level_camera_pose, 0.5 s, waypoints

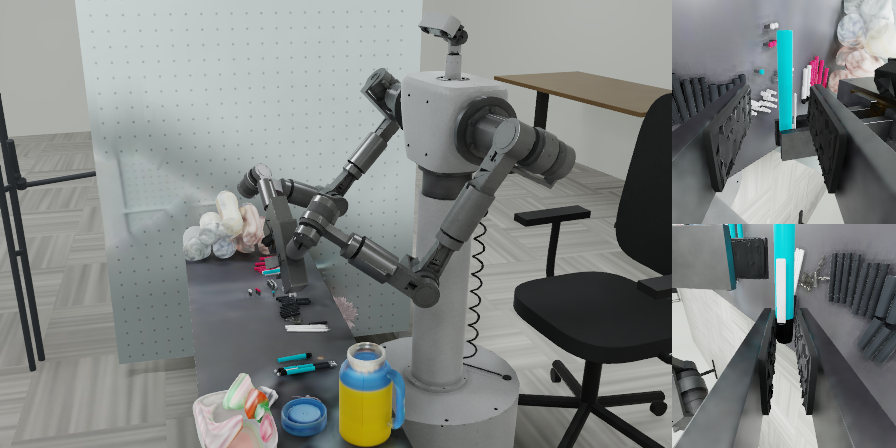R -123 747 1717, 29 62 -73, -21 78 58, 10. L -146 736 1673, -26 59 76, -20 -81 56, 31. Camera 866, 0 34 94, 100 0 0
R469687679529562427479578558010 L464684668474559576480419556031

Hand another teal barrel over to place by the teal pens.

R469687679529562427479578558007 L461687673473558577477418553032
